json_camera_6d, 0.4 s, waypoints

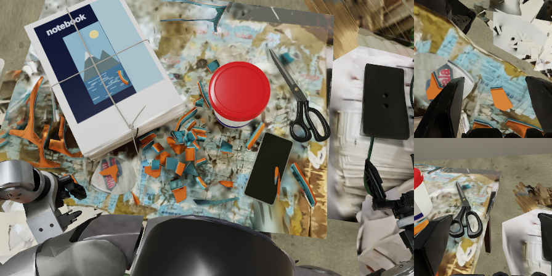R 334 44 537, -11 -86 51, 99 -9 7, 81. L -286 130 620, 9 40 91, -94 34 -6, 57. Camera 704, 0 -25 -97
{"right": {"position": [0.334, 0.044, 0.537], "rotation": [0.015, -0.510, -0.860, 0.994, -0.088, 0.070], "gripper": 0.081}, "left": {"position": [-0.286, 0.130, 0.620], "rotation": [0.337, 0.852, -0.400, -0.937, 0.343, -0.060], "gripper": 0.057}}

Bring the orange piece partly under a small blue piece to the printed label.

{"right": {"position": [0.334, 0.044, 0.536], "rotation": [0.015, -0.510, -0.860, 0.994, -0.089, 0.070], "gripper": 0.081}, "left": {"position": [-0.136, 0.070, 0.652], "rotation": [-0.140, 0.942, -0.306, -0.990, -0.136, 0.035], "gripper": 0.057}}
